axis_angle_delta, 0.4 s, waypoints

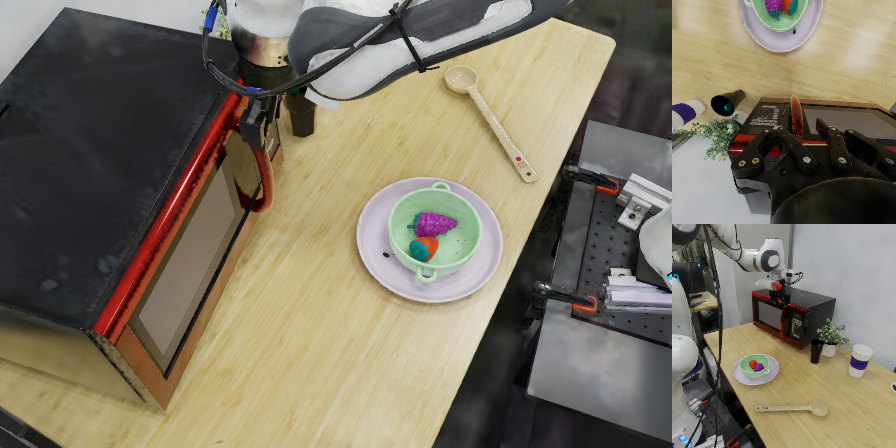R 639 189 277, 13 -2 -99, -8 100 -3, 55. Camera 339 714 972, 19 -50 -84, -94 -35 0

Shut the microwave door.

position: -6.8 -0.3 4.5; rotation: 0.52 0.67 -0.53 2.4; gripper: 5.5
